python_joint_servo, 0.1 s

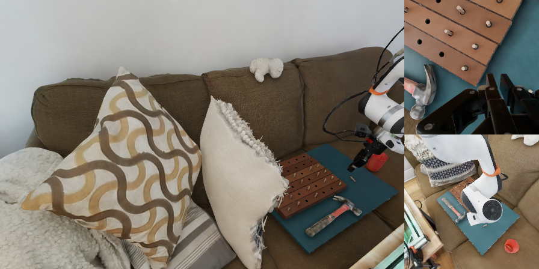R joints -28 52 -4 -118 60 152 63, 412 -226 131, 12 36 -93, 49 -83 -26, 13. Camera 1 733 880, 70 -37 -60, -43 -90 5
arm.servo_j([-0.495, 0.912, -0.069, -2.056, 1.050, 2.647, 1.093])
arm.gripper.move(0.013)

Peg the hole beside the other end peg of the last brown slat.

arm.servo_j([-0.358, 0.877, -0.157, -2.111, 1.047, 2.721, 1.390])
